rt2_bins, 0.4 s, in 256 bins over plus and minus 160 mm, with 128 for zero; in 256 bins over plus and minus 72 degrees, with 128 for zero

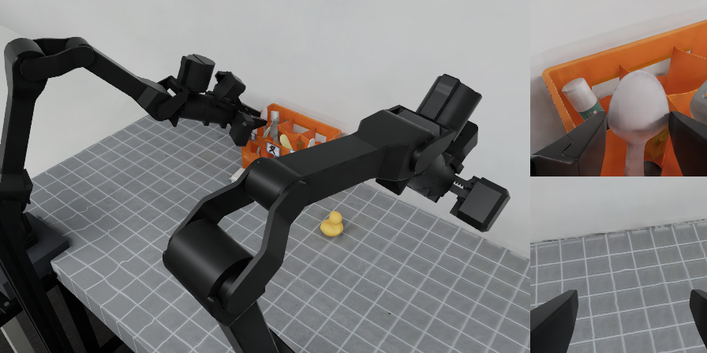R 373 -376 259, 71 -14 -69, -19 -98 0, 61. L 509 84 141, 79 -47 -40, -52 -86 0, 33. Camera -232 -491 737, 62 47 -63, 60 -80 0

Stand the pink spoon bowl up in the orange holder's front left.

0 128 128 128 128 128 128 77 128 128 129 128 128 128 132
